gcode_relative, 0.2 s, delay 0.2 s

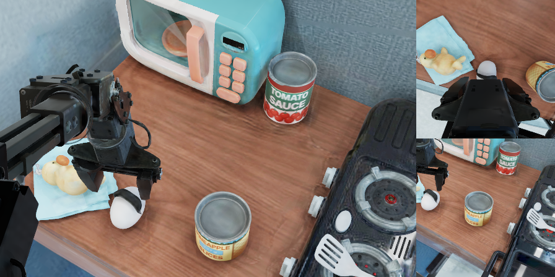R 223 120 76, 2 0 -100, 40 -92 1, 50. Camera 18 -142 590, 49 33 -80, 56 -83 0

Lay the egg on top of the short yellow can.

G91 G1 X0.3 Y1.4 Z-16.1 A0.0 B0.0 C0.0 S50.5
